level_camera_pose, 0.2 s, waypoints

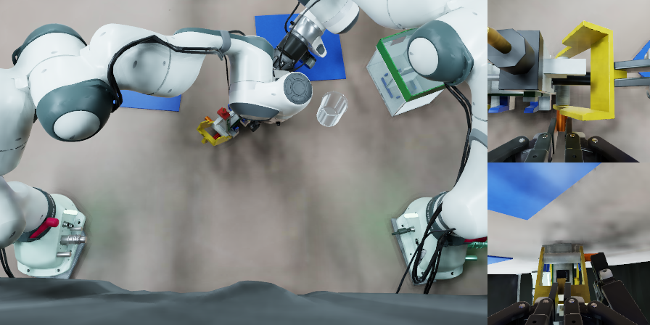R 58 1066 558, -64 37 -67, 71 -4 -70, 10. L 57 1109 475, -17 96 22, 70 -4 72, 13. Camera 1146, 1 96 29, 100 -1 0
R515767390436537433571496430010 L514777369483596522570496572013

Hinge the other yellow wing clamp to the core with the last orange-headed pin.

R515766390436537433571496430000 L514777369483596522570496572000
